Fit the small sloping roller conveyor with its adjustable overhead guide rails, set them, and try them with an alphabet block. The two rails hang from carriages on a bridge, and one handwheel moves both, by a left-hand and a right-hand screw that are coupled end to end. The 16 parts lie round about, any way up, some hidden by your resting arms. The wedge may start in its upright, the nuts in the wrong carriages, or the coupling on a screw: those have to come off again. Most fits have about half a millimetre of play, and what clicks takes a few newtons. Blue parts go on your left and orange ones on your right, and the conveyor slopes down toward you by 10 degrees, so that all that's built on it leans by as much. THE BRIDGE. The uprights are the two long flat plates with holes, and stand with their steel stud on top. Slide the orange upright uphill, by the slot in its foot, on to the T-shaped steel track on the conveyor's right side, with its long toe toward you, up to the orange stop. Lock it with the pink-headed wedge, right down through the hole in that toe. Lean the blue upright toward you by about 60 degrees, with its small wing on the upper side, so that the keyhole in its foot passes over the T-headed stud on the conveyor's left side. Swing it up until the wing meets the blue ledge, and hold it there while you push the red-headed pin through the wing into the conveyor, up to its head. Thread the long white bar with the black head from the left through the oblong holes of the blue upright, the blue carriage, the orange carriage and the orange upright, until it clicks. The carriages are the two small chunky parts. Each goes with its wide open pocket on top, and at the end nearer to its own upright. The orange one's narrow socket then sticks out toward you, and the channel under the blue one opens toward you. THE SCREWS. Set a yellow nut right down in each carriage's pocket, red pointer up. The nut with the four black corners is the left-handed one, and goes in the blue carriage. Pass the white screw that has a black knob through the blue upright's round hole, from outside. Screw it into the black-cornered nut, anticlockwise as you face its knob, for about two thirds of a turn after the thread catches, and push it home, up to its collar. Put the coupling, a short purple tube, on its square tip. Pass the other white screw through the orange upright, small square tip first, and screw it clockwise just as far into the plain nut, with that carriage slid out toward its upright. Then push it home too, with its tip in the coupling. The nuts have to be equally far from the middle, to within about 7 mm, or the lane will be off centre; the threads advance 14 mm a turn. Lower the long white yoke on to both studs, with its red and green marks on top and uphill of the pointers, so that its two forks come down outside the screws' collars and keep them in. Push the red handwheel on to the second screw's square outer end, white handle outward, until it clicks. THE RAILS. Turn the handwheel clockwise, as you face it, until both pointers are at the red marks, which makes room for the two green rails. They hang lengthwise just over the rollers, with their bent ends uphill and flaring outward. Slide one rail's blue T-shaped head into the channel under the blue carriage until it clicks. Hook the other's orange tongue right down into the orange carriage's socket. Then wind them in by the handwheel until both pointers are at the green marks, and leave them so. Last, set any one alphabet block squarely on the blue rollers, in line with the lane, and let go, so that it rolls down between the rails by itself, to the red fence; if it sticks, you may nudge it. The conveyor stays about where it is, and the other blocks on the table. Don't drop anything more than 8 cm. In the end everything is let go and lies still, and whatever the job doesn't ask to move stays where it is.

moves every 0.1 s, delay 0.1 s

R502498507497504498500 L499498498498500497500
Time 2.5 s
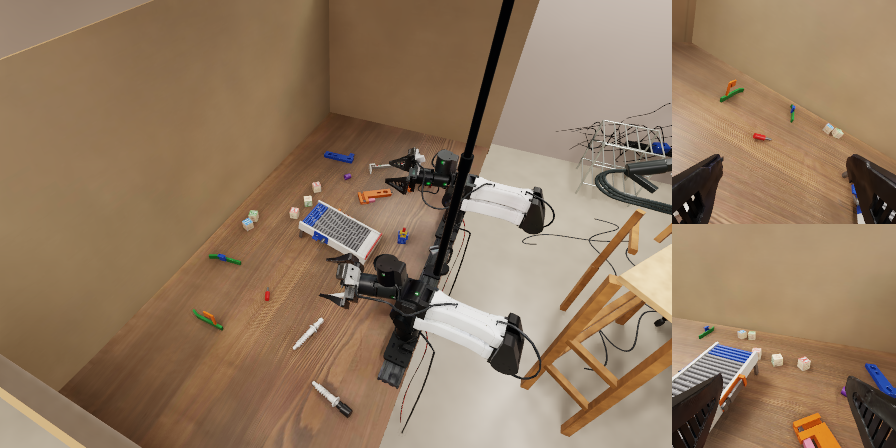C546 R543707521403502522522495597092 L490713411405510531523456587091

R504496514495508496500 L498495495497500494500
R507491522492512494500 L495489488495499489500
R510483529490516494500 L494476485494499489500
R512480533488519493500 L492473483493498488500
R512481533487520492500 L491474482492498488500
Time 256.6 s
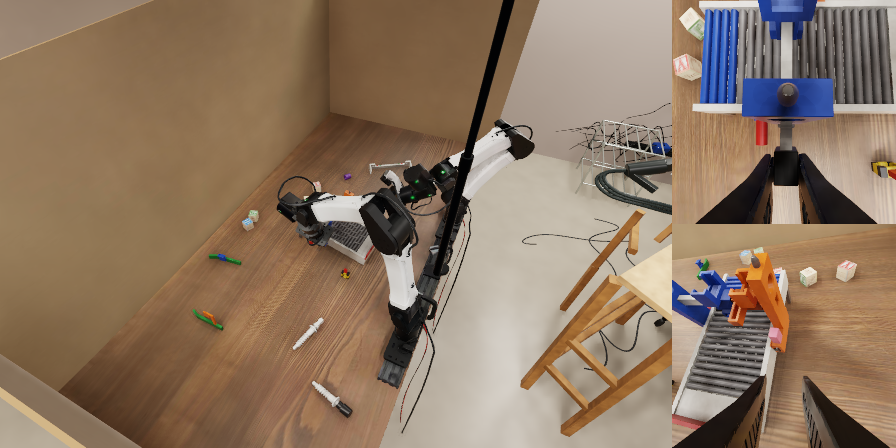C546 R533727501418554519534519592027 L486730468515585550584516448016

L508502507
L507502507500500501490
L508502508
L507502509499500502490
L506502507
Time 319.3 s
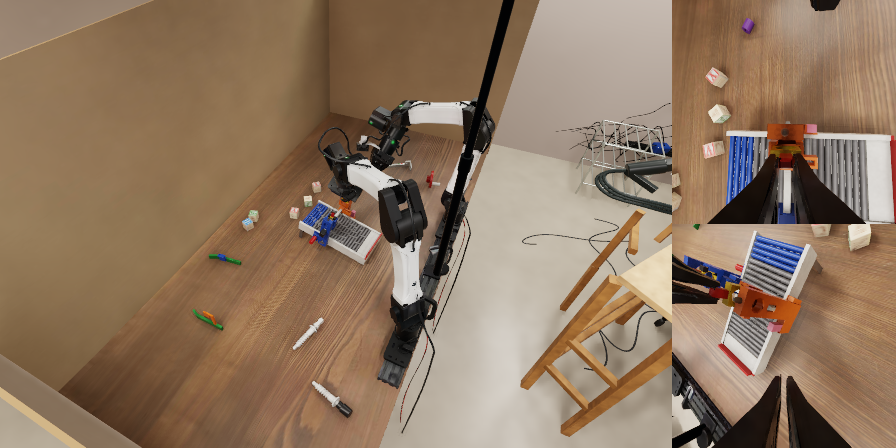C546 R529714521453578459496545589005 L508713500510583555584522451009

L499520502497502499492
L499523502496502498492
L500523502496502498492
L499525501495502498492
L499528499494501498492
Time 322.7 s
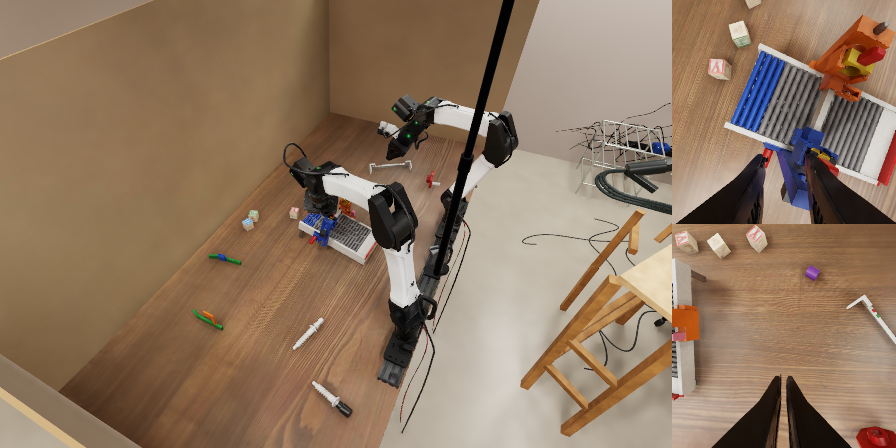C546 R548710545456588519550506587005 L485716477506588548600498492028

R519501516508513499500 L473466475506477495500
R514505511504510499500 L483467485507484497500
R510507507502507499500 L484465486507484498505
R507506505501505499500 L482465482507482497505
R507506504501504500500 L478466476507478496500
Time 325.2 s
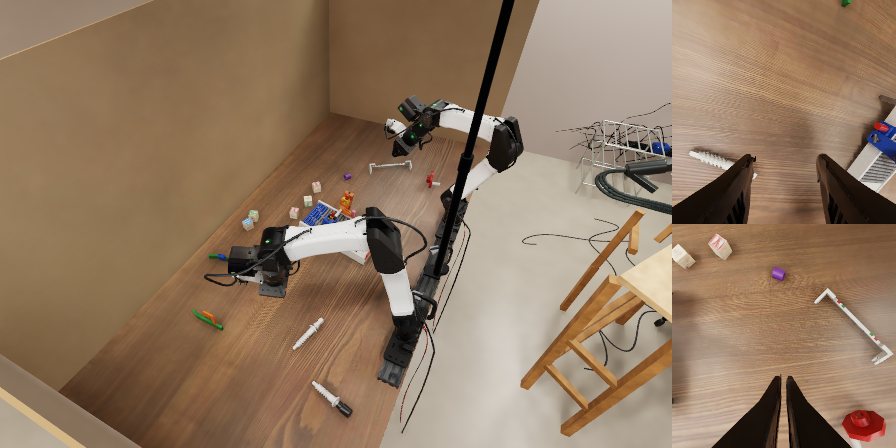C546 R552710549459587528559501581005 L458720407488591540510461592045

L503480496505491502500
L503480497505492503500
L503480496505492503500
L502480497504493503500
L502480499504494503500
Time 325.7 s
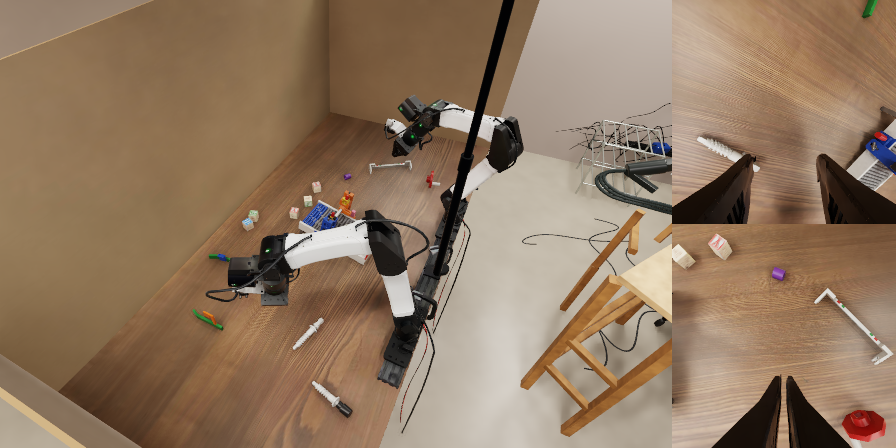C546 R552710549459587528559501581005 L459720402487591539498460592045

L502480499504494503500
L503480498504494503500
L503480499504495503500
L503480503504496504500
L502480506504498505500
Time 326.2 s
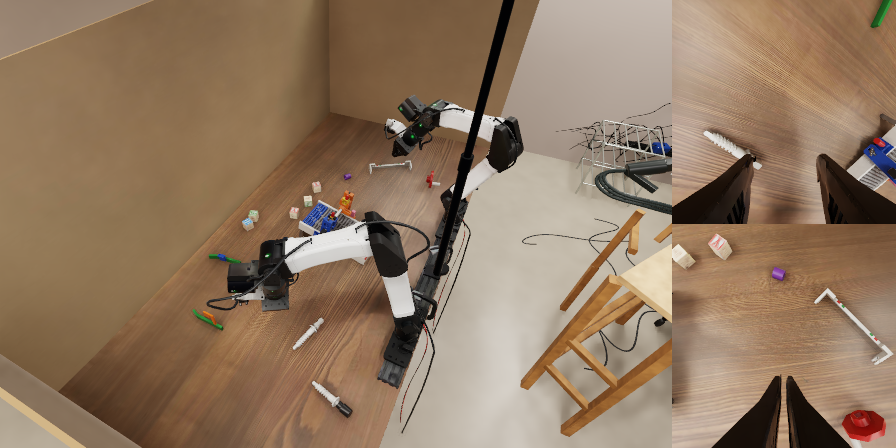C546 R552710549459587528559501581005 L459721399487591539492460591045

L501480507504499505500
L500479507503499506500
L500479506503499506500
L500481506503499505500
L500489505502500503500
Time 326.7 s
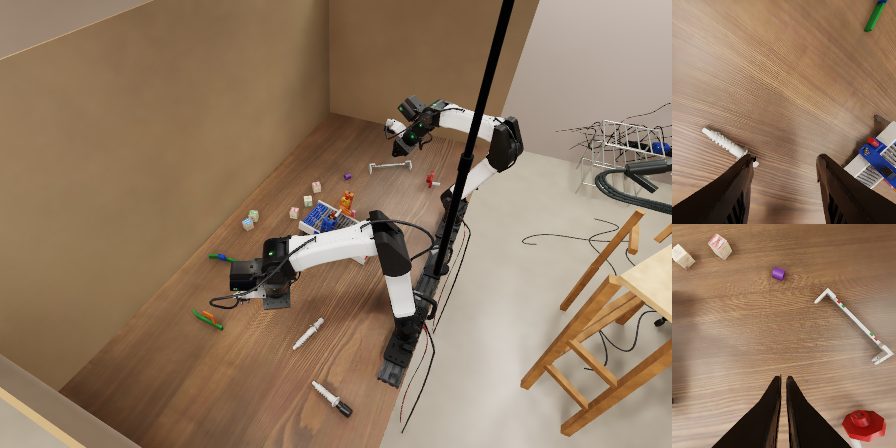C546 R552710549459587528559501581005 L459716400483590541492458590045

L499496503
L499499501
hold
hold
hold
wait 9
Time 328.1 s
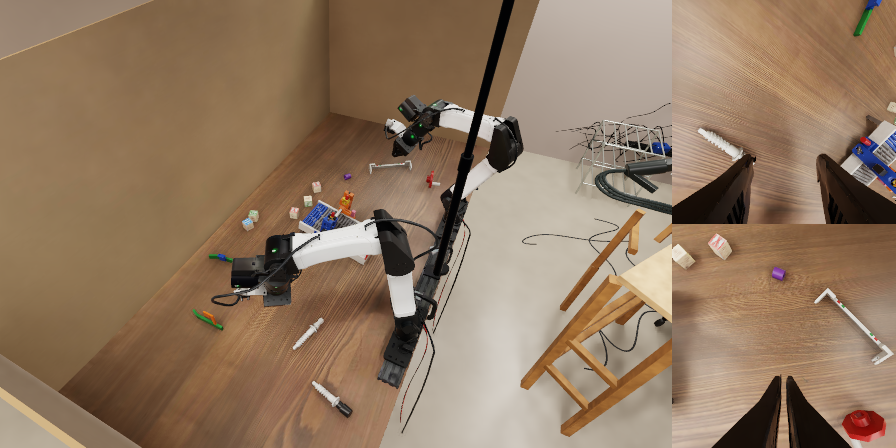C546 R552710549459587528559501581005 L459715400482589542492456590045

hold
L501502488501492497500
L503504475502485494500
L506507466503479492505
L507509463503476491505
L510511465504476491500
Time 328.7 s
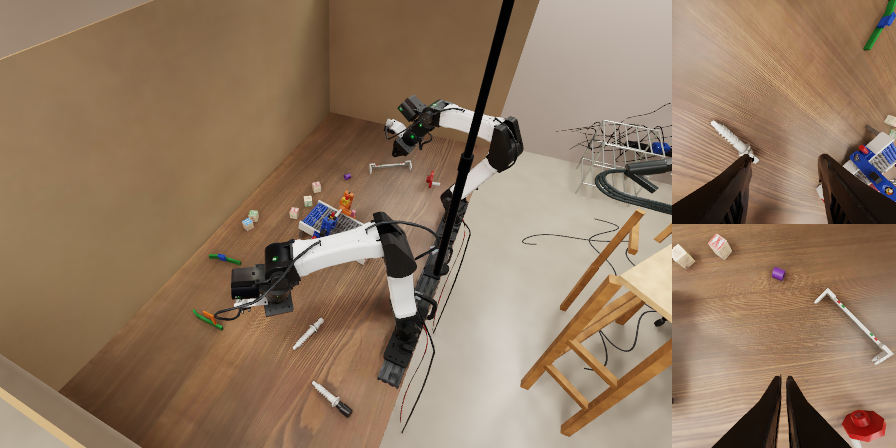C546 R552710549459587528559501581005 L460716389478589539472456585049

L514513467505476489500
L518515468505476489500
L519516470505475489500
L520516471506475489500
L520514471506475490500
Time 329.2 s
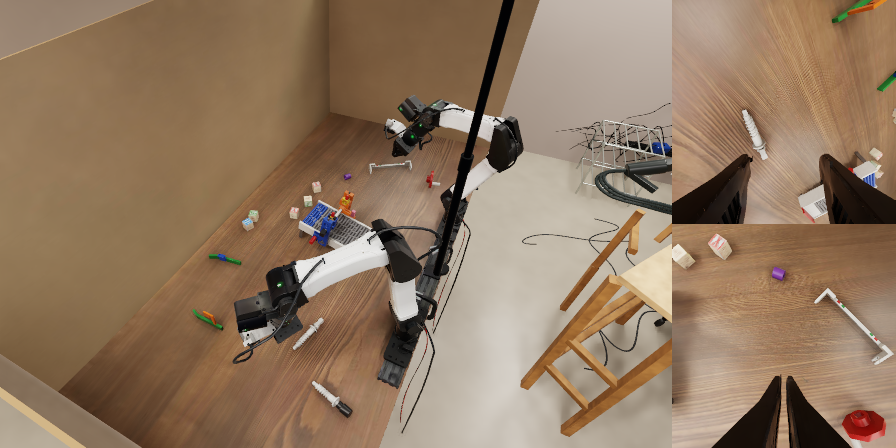C546 R552710549459587528559501581005 L464719376476590537444456571049

L520513471506475491500
L521514473506475491500
L521514474506475492500
L521513474506475492500
L522513475506475493500
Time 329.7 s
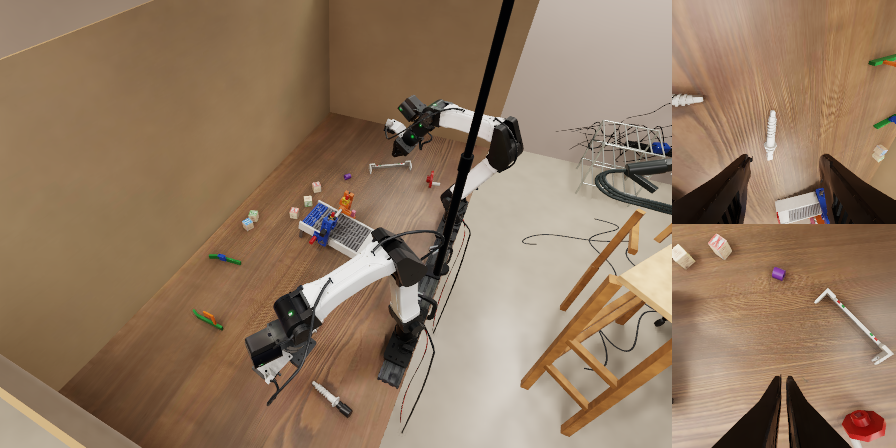C546 R552710549459587528559501581005 L471723363474590534420460545049

L523513476506475493500
L525514479507475492500
L525514480507475492500
L526514481507475493500
L526515482507475493500
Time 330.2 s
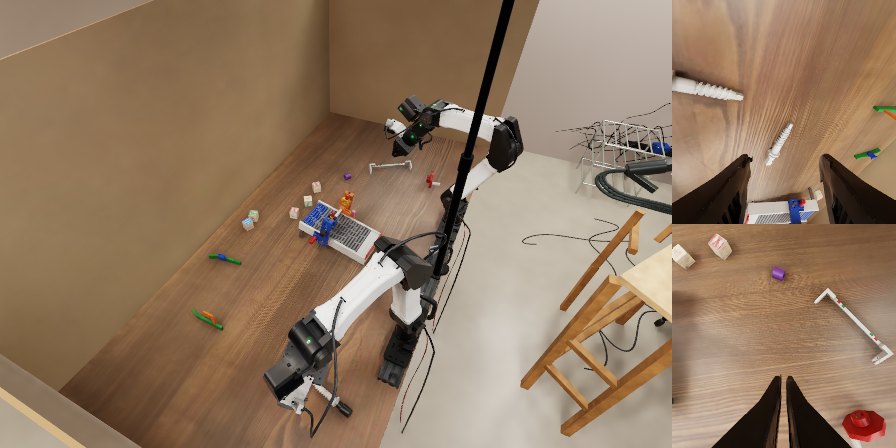C546 R552710549459587528559501581005 L480727352471591531407466514049

L527515483507475493500
L527515485508475493500
L528516486508475493500
L528516487509475493500
L529517489509475493500
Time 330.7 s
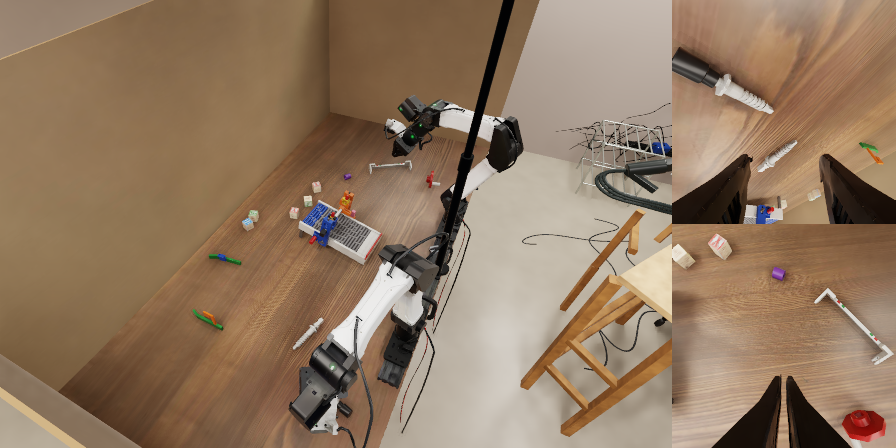C546 R552710549459587528559501581005 L491732343469591528406475477049

L528518490509475493500
L529520492510475493500
L529521493511475493500
L529522495511475493500
L528522497512475494500
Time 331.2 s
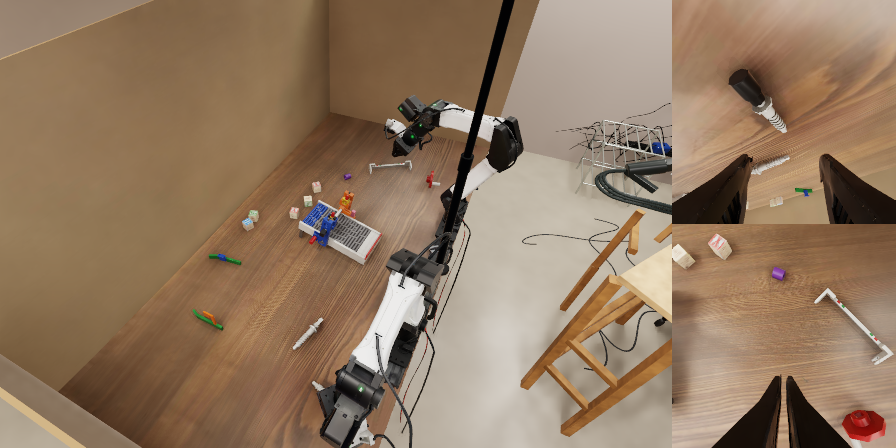C546 R552710549459587528559501581005 L501736337467591525416483449049

L520519502510483495500
L518518503509484496500
L517519503509485496500
L519519504509484496500
L512521506508488497500
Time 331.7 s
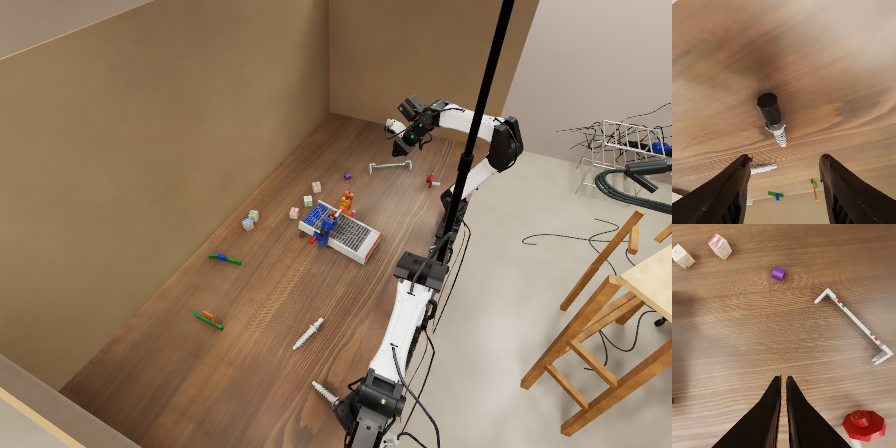C546 R552710549459587528559501581005 L508739334464591523429490430049

L506522510507493497500
L503521512507496498500
L503521513507497498500
L503521513507497498500
L502521513506498498500
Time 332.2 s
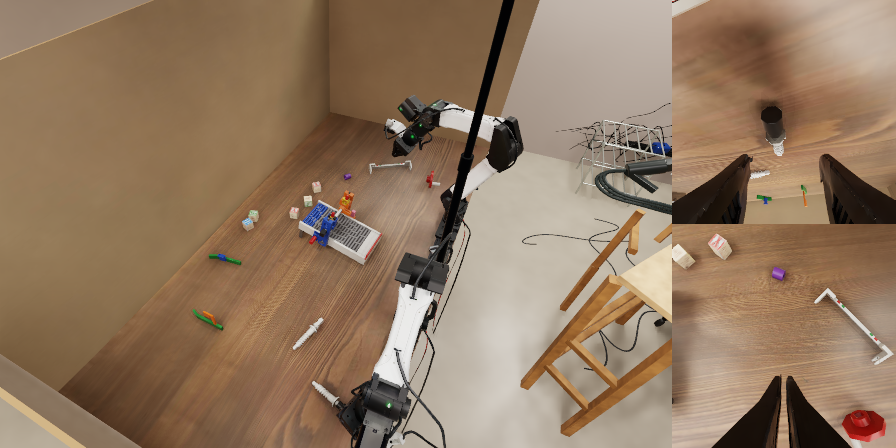C546 R552710549459587528559501581005 L508743334464591522433491427049

L502520513506498498500
L503518513506498498500
L503515513506498498500
L503514512506499498500
L503513512506499499500
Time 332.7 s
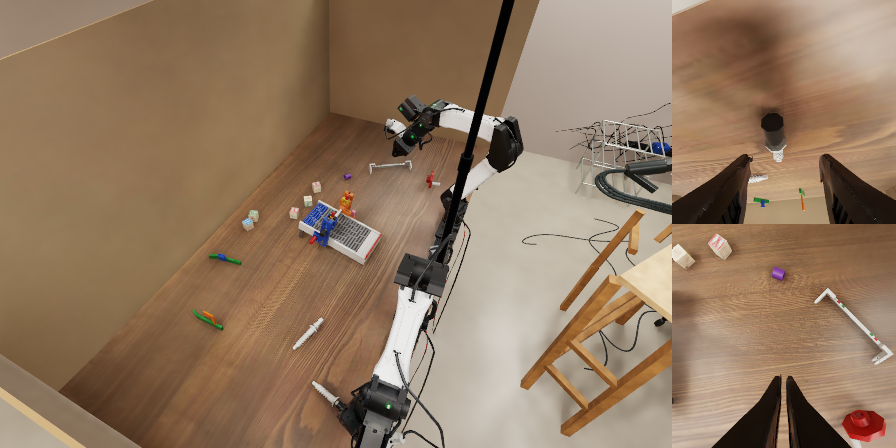C546 R552710549459587528559501581005 L508744335464591521434491426049

L503513512506499499500
L503513512506499499500
L502510509505500499500
L501505504
L501502502
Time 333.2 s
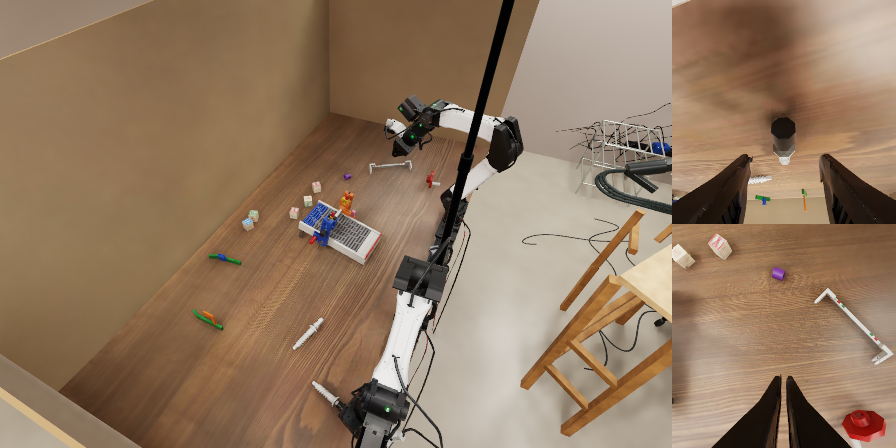C546 R552710549459587528559501581005 L509747337464590526434495425049

hold
hold
hold
hold
L496510502500501498500
L493517505
